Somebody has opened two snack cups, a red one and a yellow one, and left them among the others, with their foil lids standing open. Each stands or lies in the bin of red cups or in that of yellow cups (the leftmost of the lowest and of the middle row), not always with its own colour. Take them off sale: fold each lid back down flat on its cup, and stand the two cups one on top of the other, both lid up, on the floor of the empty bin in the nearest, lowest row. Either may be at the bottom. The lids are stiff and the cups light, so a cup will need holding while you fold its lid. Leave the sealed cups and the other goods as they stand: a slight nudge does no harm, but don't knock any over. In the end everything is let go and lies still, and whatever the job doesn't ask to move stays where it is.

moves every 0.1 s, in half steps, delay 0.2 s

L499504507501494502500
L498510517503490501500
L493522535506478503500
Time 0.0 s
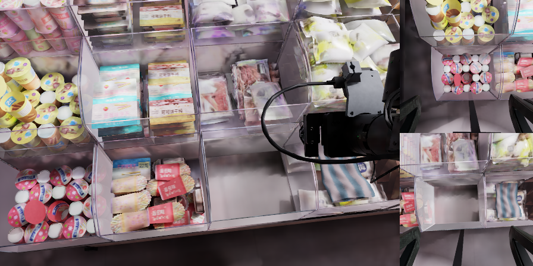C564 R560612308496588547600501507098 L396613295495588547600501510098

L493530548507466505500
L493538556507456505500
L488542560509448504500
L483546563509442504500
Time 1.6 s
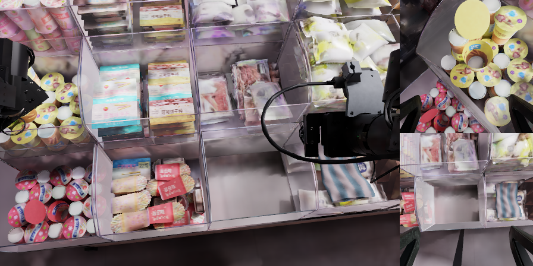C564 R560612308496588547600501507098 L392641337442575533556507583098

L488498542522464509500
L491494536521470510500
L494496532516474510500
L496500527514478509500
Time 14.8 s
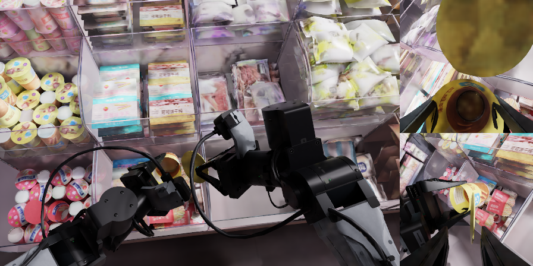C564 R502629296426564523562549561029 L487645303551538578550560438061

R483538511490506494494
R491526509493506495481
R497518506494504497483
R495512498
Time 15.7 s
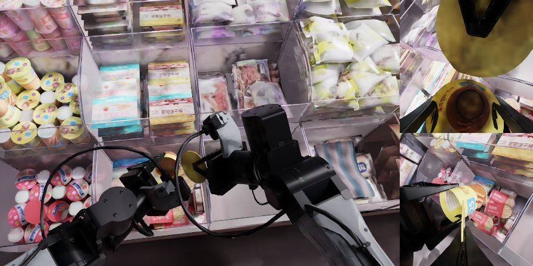C564 R500634299429566525566549558001 L487645303550537578551560438061

R496506497
R498504496 L503496501
R498504496 L503496501503502501534
R498502496 L503496501503502501534
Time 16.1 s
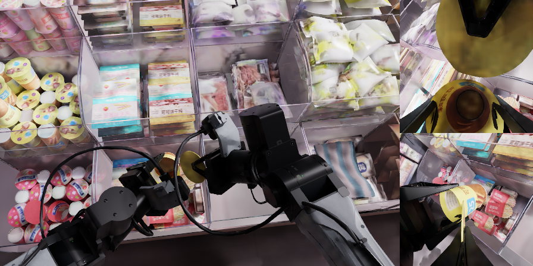C564 R499635299429566524565549558001 L486645303550538578551560438061

R504502498504496498500 L504502498504508500519
R508496503512492496500 L503508496507512501500
R511500499517482494500 L503524487511524503500
R512502498523474493500 L496546484513532507500
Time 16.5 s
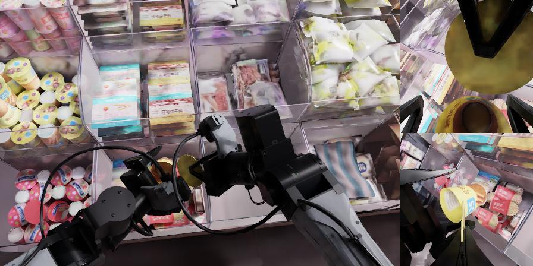C564 R498636297428567519564552557001 L488643303553534578550561439093

R511502499529466492500 L496556479513540511500
R512502498533462490500 L500562478512544514500
R514504497535460489500 L498566479511546517500
R515500499537458490500 L494564480511548517500
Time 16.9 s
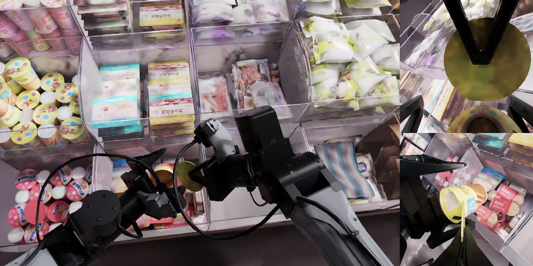C564 R498638294427567513557548567001 L489644301567525570541566437094

R512498498537456490500 L492560480506548517500
R512498498537454490499 L493556477506550517500
R510498497539454489500 L492550475503550514500
R510500497542452490500 L489548474498550514500
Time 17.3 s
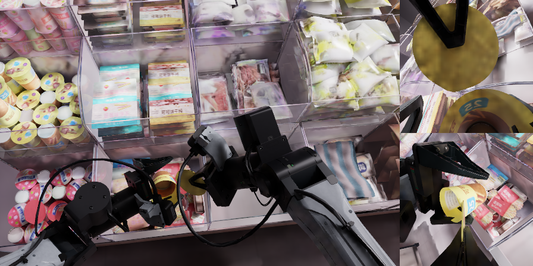C564 R498640292428569505542539582001 L490651298582525552521571432094

R509500495542452490500 L490542472493550513500
R508496498545450491500 L497528472493554508500
R504492498545450491500 L500516469490554503500
R502492499543454491500 L500512469488548502500
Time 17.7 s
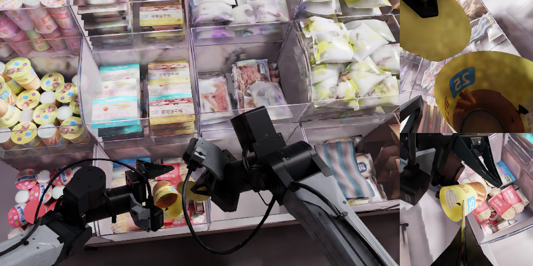C564 R499643288431572496524529593001 L487660295589535530498569427094

R502492504537462494500 L501506472490538498500
R504492507535468493500 L502502477491532496500
R504492507530472493500 L499504480489526497500
R504492507530474493500 L499504480487524497500
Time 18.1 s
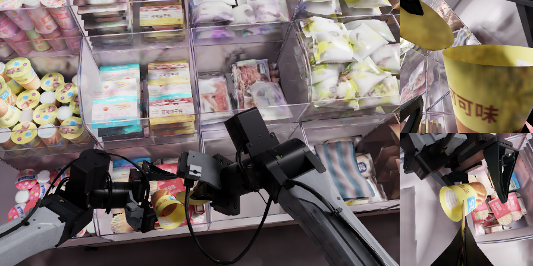C564 R499644285434574490505517598001 L487662290592539507480562425094

R503490510529478494500 L498504483488520499500
R503490510527478495500 L497504486490518498500
R503488510524480494500 L498504488489516497500
R505488513522486495500 L498504492492510497500
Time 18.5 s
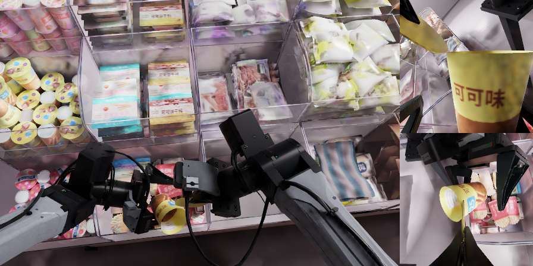C564 R498645283437577488492510599001 L487663286592540493470556423094

R504486516519490497500 L498502496494506497500
R505486518517494498500 L498502501495504498500
R505486518515496499500 L496504502493502499500
R505486518515496499500 L496504502493500499500
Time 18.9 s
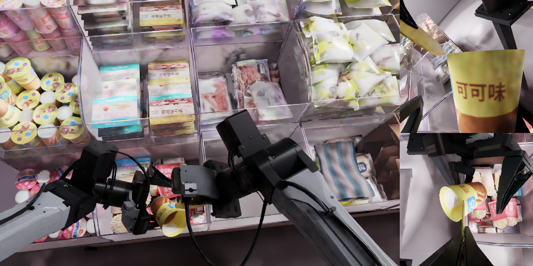C564 R498645282438578487487507599001 L487663285592539488467556424094

R504486516515496499500 L496504502493500499500
R505488513512498498500 L498504501494500501500
R505492509509500500499
R504494507
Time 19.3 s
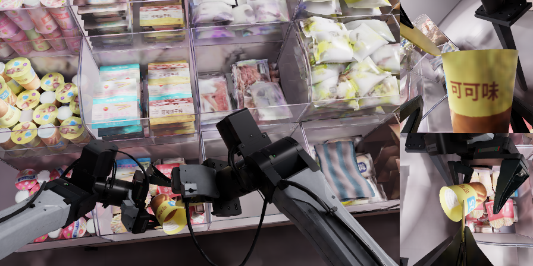C564 R498644283439578489486503599001 L487663286592538488467555424094

R502494504
R501494502
R500494500
R500494500
